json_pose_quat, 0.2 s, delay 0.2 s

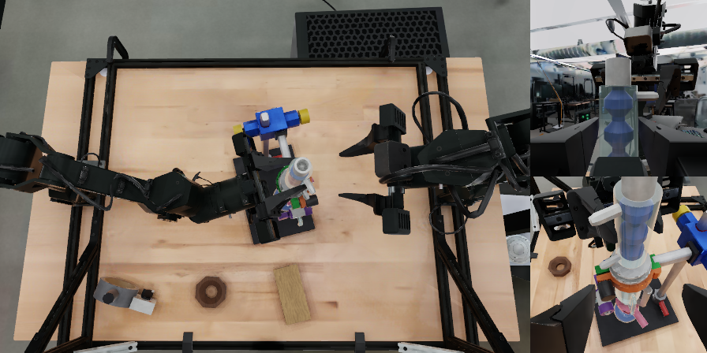R -37 -126 397, 5 78 -63, 100 -3 4, 58. L -33 -53 386, 24 -91 33, -96 -26 -3, 36. Camera -160 -3 949, 21 1 -98, 0 -100 -1
{"right": {"position": [-0.037, -0.126, 0.397], "rotation": [0.288, -0.642, -0.634, -0.320], "gripper": 0.058}, "left": {"position": [-0.033, -0.053, 0.386], "rotation": [0.488, 0.452, -0.362, 0.653], "gripper": 0.036}}

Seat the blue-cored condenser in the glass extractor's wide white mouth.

{"left": {"position": [-0.033, -0.052, 0.379], "rotation": [0.488, 0.451, -0.363, 0.653], "gripper": 0.000}}
